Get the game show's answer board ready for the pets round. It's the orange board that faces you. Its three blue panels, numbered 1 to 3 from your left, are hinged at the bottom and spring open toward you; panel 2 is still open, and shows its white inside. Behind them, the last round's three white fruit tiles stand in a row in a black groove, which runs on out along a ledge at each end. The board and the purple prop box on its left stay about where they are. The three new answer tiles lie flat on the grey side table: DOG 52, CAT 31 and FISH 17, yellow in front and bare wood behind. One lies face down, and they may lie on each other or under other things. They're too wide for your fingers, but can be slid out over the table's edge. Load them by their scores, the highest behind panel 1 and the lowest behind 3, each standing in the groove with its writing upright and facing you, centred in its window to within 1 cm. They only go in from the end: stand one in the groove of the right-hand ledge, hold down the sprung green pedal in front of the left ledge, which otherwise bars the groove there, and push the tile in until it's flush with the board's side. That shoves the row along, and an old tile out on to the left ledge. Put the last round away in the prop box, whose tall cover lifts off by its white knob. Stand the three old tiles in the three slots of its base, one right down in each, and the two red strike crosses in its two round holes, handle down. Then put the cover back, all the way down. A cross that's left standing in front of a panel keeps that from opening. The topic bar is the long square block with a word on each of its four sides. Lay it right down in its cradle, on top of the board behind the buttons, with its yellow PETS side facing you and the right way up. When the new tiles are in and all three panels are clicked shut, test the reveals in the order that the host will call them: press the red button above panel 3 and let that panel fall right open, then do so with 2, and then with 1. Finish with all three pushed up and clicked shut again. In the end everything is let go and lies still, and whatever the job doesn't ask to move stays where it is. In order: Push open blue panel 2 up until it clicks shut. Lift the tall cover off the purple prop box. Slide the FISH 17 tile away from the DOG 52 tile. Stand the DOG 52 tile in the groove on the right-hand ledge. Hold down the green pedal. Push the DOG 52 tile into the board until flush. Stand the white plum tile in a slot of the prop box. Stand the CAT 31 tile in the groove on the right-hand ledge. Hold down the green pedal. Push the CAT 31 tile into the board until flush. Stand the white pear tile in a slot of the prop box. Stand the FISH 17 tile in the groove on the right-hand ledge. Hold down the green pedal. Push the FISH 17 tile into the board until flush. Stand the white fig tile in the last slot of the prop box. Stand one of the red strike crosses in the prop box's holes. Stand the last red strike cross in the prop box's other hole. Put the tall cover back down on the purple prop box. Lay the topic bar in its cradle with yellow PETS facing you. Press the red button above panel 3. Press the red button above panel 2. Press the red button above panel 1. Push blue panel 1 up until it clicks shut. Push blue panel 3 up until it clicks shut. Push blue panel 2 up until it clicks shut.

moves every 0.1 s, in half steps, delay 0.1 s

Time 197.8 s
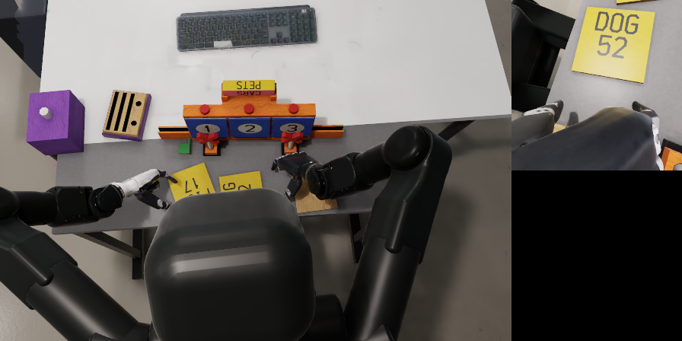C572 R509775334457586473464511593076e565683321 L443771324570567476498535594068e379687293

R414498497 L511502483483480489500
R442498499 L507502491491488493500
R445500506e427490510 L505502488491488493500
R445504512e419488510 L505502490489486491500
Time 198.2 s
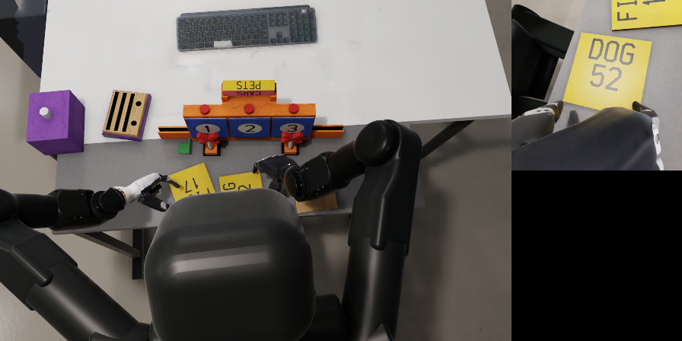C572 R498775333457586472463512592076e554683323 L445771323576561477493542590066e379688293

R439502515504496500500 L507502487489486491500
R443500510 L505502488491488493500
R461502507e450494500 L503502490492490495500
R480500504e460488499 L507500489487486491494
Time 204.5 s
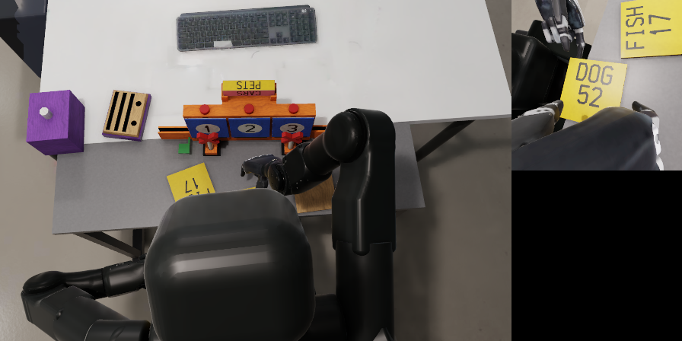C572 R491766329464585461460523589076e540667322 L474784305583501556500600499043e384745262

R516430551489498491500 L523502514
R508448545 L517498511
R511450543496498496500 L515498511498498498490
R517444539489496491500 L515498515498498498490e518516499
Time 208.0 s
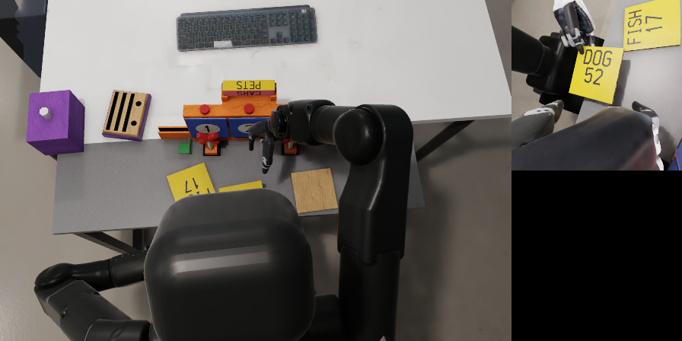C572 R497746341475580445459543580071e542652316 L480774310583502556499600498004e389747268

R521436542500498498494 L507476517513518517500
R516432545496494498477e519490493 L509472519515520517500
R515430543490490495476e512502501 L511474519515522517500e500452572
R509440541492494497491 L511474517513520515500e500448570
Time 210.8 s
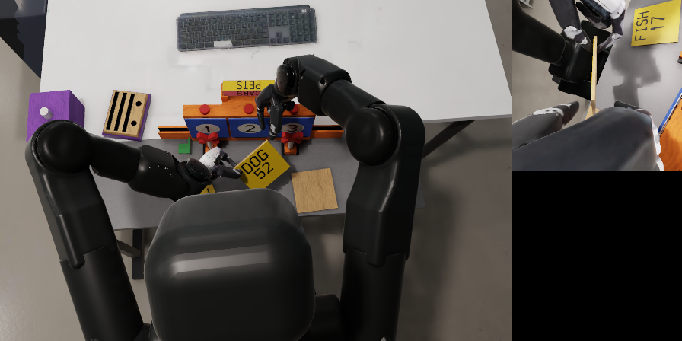C572 R502730351482577439456549575040e545652316 L488742332577564496459554573004e419665316

Le512490501
hold
hold
hold
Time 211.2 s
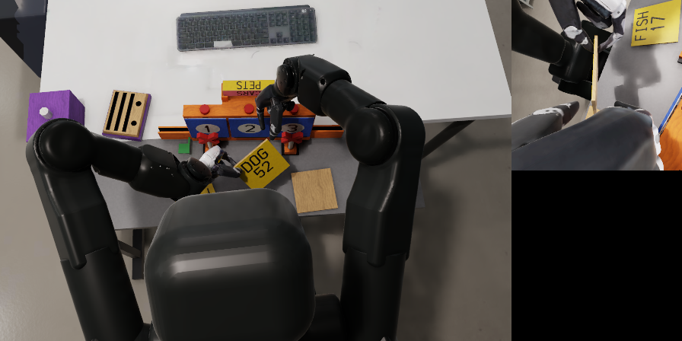C572 R502730351482577439456549575040e545652316 L488742333576565497458553574004e420664316

hold
hold
hold
hold
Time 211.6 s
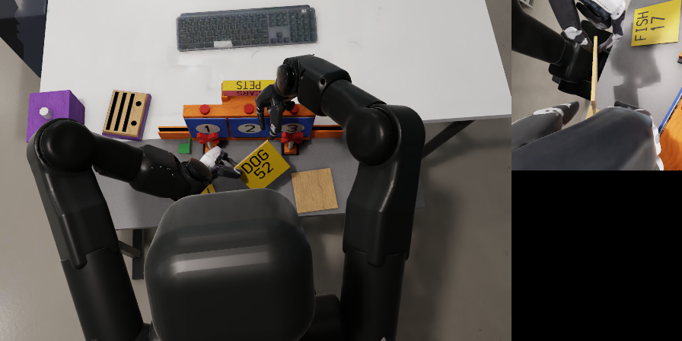C572 R502730351482577439456549575040e546652316 L488742332576565496458553574004e420664316

hold
R499510490
R498520480
R497516482
R495514482500500500495
R495514486502502502495
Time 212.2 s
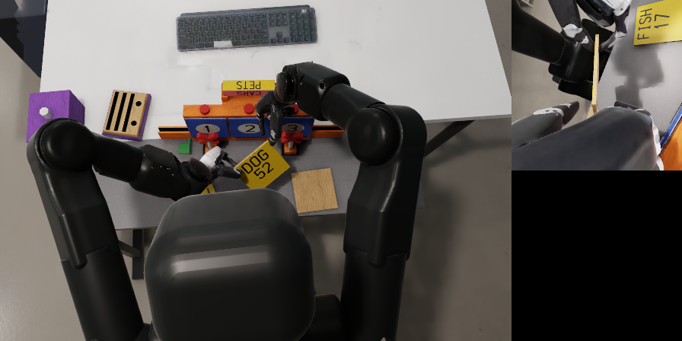C572 R502732349483577439456550575040e546652316 L488742332576565496458553574004e420664316

R495514482
R497508490
R497506490
R497508490
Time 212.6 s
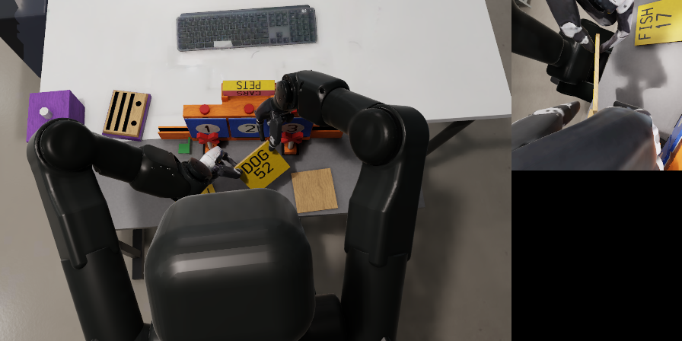C572 R501735346482577439456549575038e547652315 L488742333576565496458553574004e420664316

R495510488500502500500e490494497
R495510490e490492497
R499510490
R495504492502498500465
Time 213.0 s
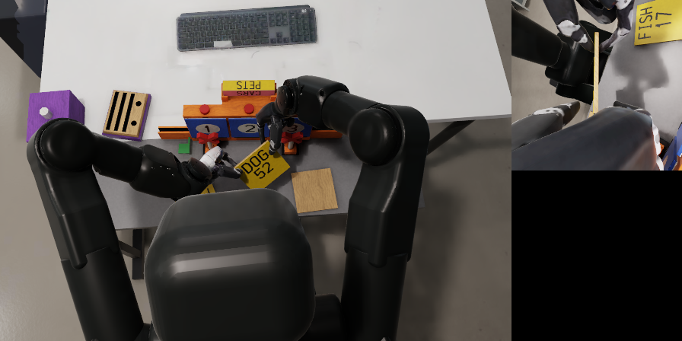C572 R501737344480577440458549576038e547651315 L488742333576565496458553574004e420664316

R496500496502500500465
R496498500502500500492
R496498500
R496496500
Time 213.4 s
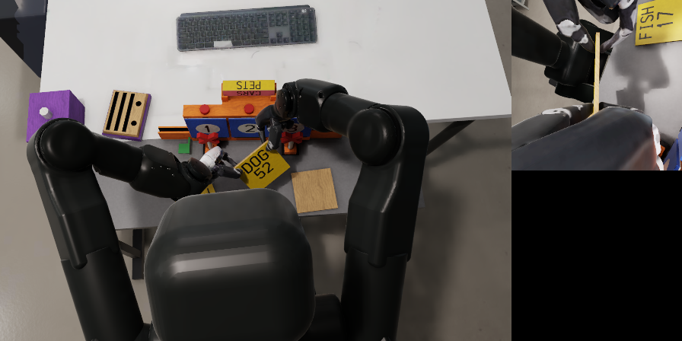C572 R501737344481578440457548577004e546651315 L488742333576565496458553574004e420664316

R496496500
R496498500
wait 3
L500500500500500500540
L500500500500500500540
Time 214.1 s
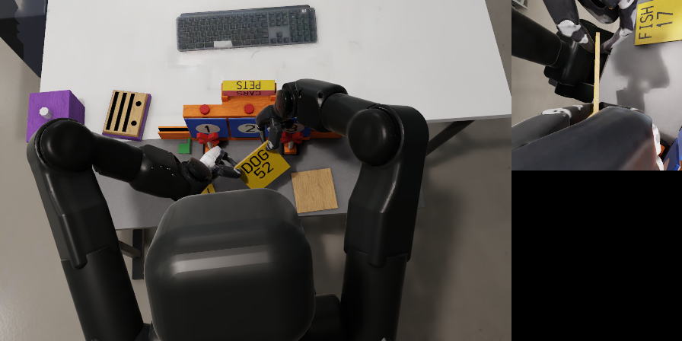C572 R501737344481578440458548577004e546651315 L488742333576565497458553574013e420664316

L500500500500500500524
L500500500500500500506
hold
hold
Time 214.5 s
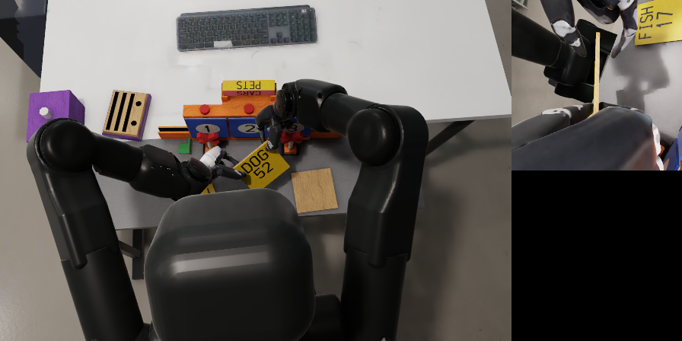C572 R501737344481578440458548577004e546651315 L488742333576565497458553574034e419663315

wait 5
R512508501 L476482502
R524516502 L454462504
R520516500 L455462508e474444468
R539506513504510506500 L451482514506508504508e480452472
R556496529511516513500 L444496518509518509508
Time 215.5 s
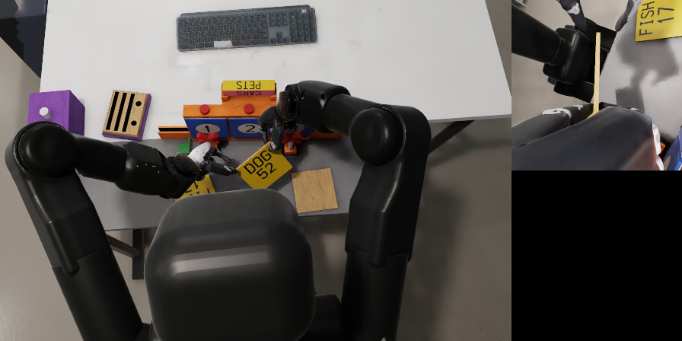C572 R504739344479579442457546578004e550651315 L482737333576564494462552576036e414658311

R571492538513518513500 L430504521507518511506
R578496532513520513500 L430520525507518511509
R578500528513520515500e596516480 L434534527509520511508e481500490
R575502522511520515500e594522477 L438542523507518509506e492502497
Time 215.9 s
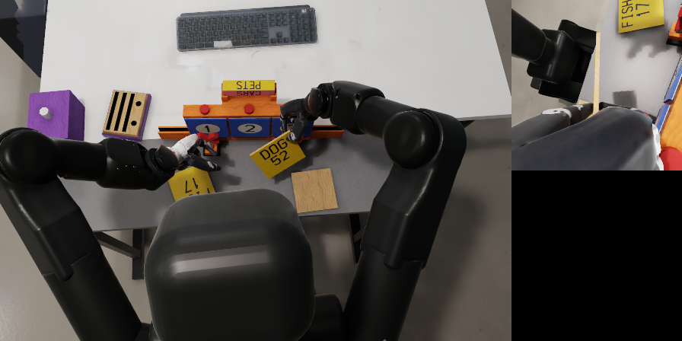C572 R517737351466582453463534587004e563652312 L471740337570570487472544585043e409656308

R575506518511522515500 L440548523505518510509
R575508516513520515500 L446550526507520511509
R577508514513518515500 L448554526507520509506
R577510514511520513500 L444560522505518508508
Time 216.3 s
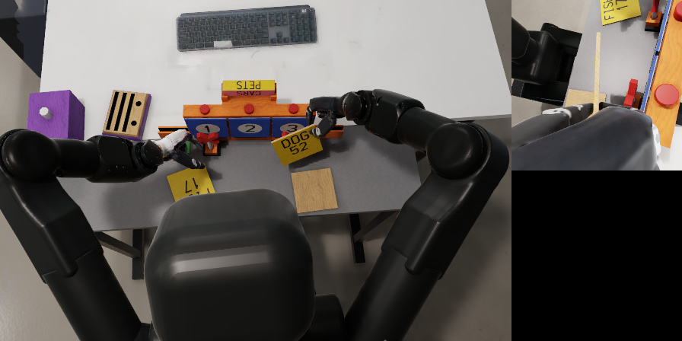C572 R530737356453581467471522593004e578656307 L462749342562576480484537592049e407660309

R577510514511520513500 L446562524505518508507
R577512514511518513500e575538464 L448564522505518508505
R554510508507514509500e556534472 L463546513504510506500e474546500
R553512510507516511500 L467550513504510506500e474552500
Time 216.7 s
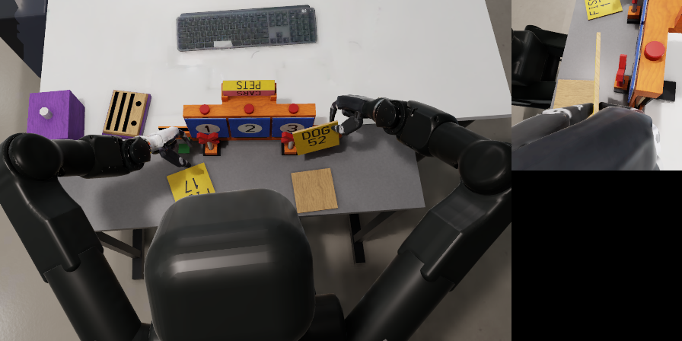C572 R543738358443579478481513597004e590660302 L453759347554581477494531595053e404668310

R563510519511516511500 L466556521506516504500
R570512524513518513500 L460568525506518506500
R557512517507514509500 L471550514502510506500
R547514518506514506500 L486528501e486532497
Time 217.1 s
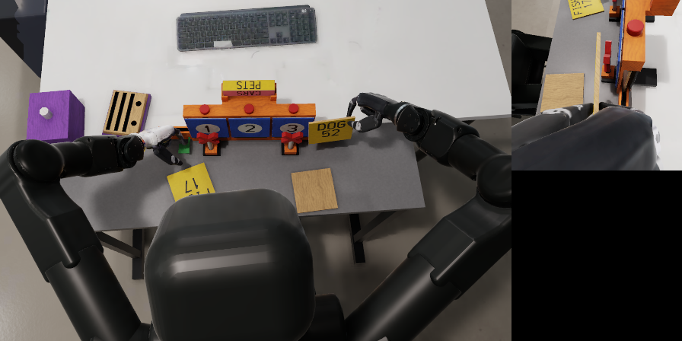C572 R553739362436576490489505599004e596665298 L447768351549584475503527596053e401676311

R540514523509512509500 L498510496e483520493
R538514525509512509500
R533516519506512506500 L494502498
R529514514504510506500 L496502498
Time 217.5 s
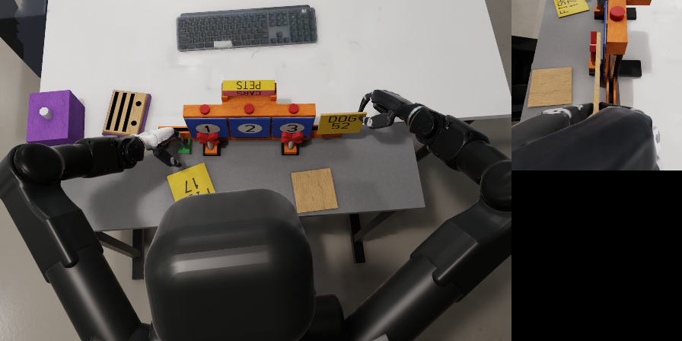C572 R559741367432574498496499600004e599669297 L447769351548583474504528596053e400679310

R517508509504506504500e515524493 L496502500
R508512505e510522495
R504516502
R502522502
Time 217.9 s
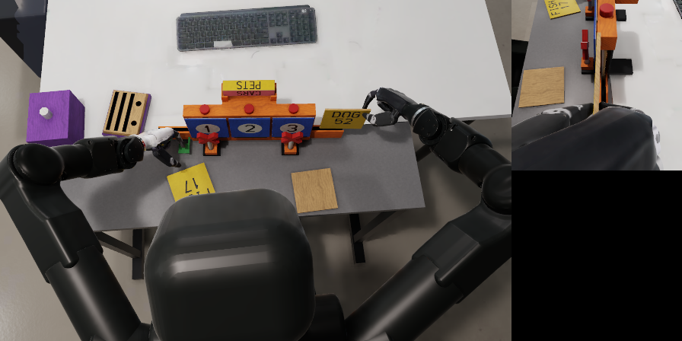C572 R560741368430572501498496600004e600672296 L447770350548584474504528596053e399679310

R500520504
R498520506
R494516504
R496510504
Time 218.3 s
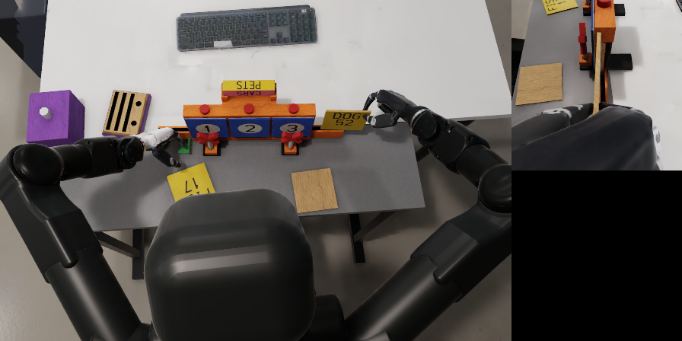C572 R561745369431572502500497600004e600674297 L447770350548584474504528596053e399679310

R498504502
Re504510496
Re506510496
R504504498
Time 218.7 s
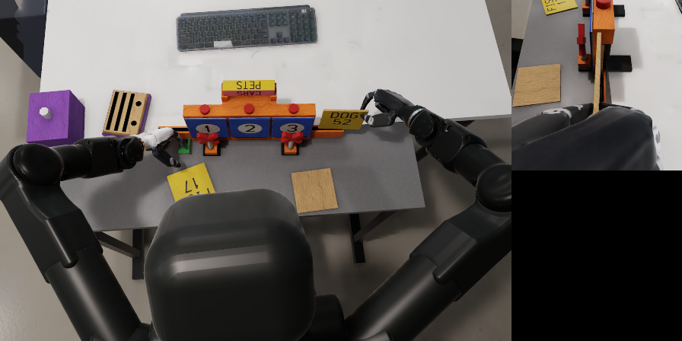C572 R559745369430572502499496600004e600675298 L447770350548584474504528596054e399679310

R504508496
R502504498
hold
hold
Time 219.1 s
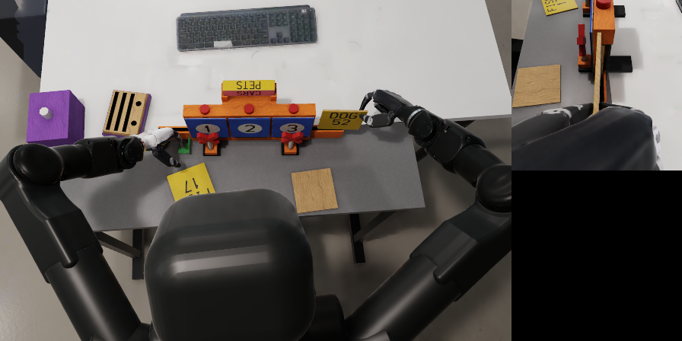C572 R559745369430572502499496600004e600675298 L447770350548584474504528596054e399679310

hold
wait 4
R498508506498496502500
R495516510498494502500
R495518510498494502500
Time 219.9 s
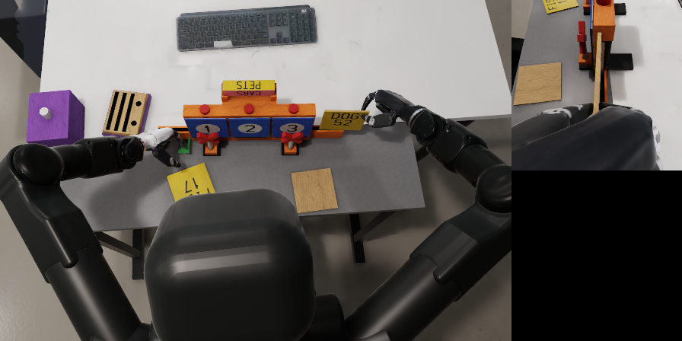C572 R561746370431572501499497600004e600676298 L447770350548584474504528596054e399679310

R486516505
R486512505
R486510505
R486510505e500518502
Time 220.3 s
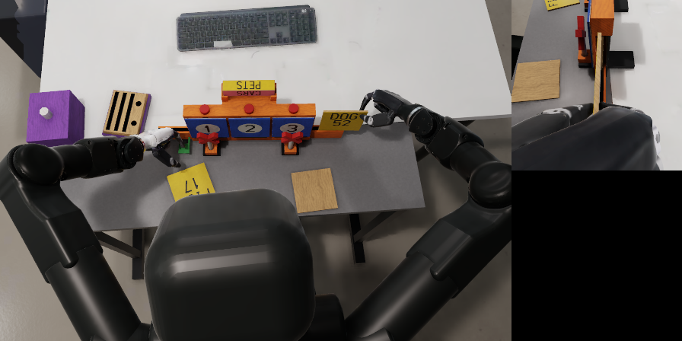C572 R560749371431572499496498600004e599679300 L447770350548584474504528596054e399679310

R490512501e504518500
R496514498
R500512496
R498504500
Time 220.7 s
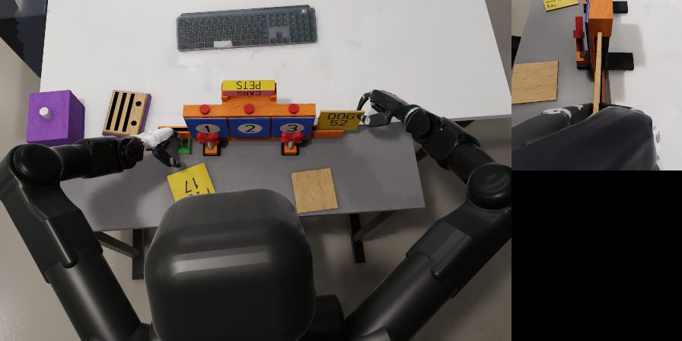C572 R559750371430571499496498600004e599681300 L447770350548584474504528596054e399679310

R496504498
R496504500
R496502498
R496502498
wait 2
R498514500 L500514500
R500524500 L500524500
R498524500 L500524498
